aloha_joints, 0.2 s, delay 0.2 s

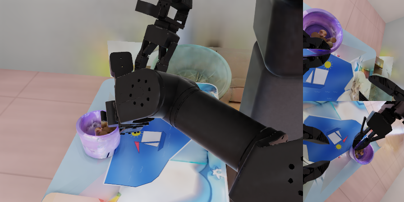R joints -62 -62 98 -130 -74 38 -23, 306 -98 146, 30 44 -85, 82 -57 0, 44. L joints -1 29 -35 -112 -10 40 -38, 360 23 80, 29 -62 -73, -93 -36 -6, 7. Camera 189 621 587, 11 -80 -58, -99 -14 0
[-0.018, 0.508, -0.612, -1.951, -0.167, 0.694, -0.670, 0.08, -1.080, -1.086, 1.716, -2.276, -1.286, 0.665, -0.395, 0.46]

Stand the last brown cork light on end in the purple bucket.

[-0.051, 0.500, -0.595, -1.919, -0.134, 0.705, -0.714, 0.00, -1.080, -1.086, 1.716, -2.276, -1.286, 0.665, -0.395, 0.48]
